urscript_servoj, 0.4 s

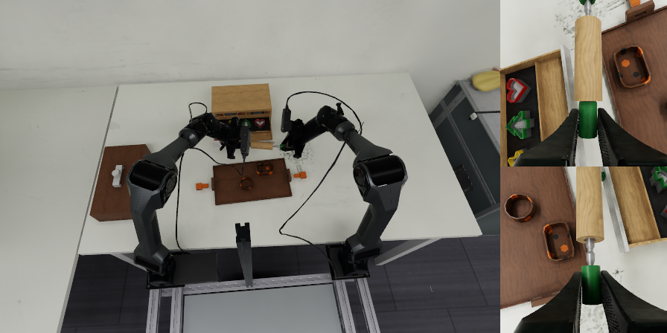R joints 9 104 -75 35 54 -89, 373 -121 122, 14 51 -85, 99 -16 7, 16. L joints -26 112 -84 -36 45 102, 395 21 118, 20 -55 -81, -93 15 -33, 17. Camera -171 18 954, 49 -1 -87, -5 -100 -1
servoj([0.1655, 1.8235, -1.3055, 0.6156, 0.9474, -1.5618]) # right
rq_move(213) # right
servoj([-0.4467, 1.9526, -1.4668, -0.6333, 0.7928, 1.7762]) # left
rq_move(212) # left

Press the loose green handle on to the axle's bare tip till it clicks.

servoj([0.1919, 1.8381, -1.3293, 0.5947, 0.9425, -1.5192]) # right
rq_move(255) # right
rq_move(252) # left
